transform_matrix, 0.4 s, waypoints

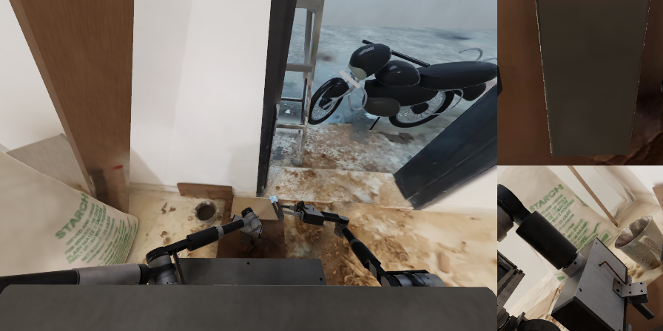R 504 -177 248, 13 99 11, 71 -1 -71, 75. L 451 7 35, 0 0 -100, -36 -93 0, 73. Base. Camera 145 1 1020, 63 0 -77, 0 -100 0
right matrix: 0.694 0.709 0.127 0.504 -0.168 -0.012 0.986 -0.177 0.700 -0.705 0.111 0.248; gripper: 0.075
left matrix: 0.934 -0.358 -0.002 0.451 -0.358 -0.934 0.004 0.007 -0.003 -0.003 -1.000 0.035; gripper: 0.073
base: 0.000 0.000 0.000

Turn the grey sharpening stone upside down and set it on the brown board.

left matrix: 0.929 -0.369 0.003 0.451 -0.369 -0.929 0.004 0.006 0.002 -0.005 -1.000 0.017; gripper: 0.032
